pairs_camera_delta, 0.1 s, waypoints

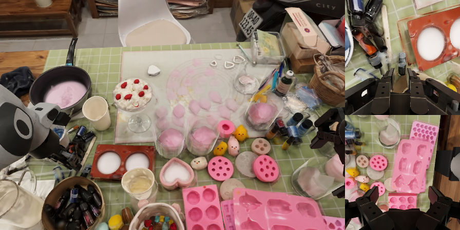R 285 97 440, 1 58 82, 9 81 -58, 85. L -287 143 682, 27 59 76, 91 11 -41, 23. Camera 721, 0 -54 -84

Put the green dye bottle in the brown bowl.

L: position x=+4 y=+8 z=+11 rotation rx=-0.1 ry=+0.1 rz=+0.3 grip=+1
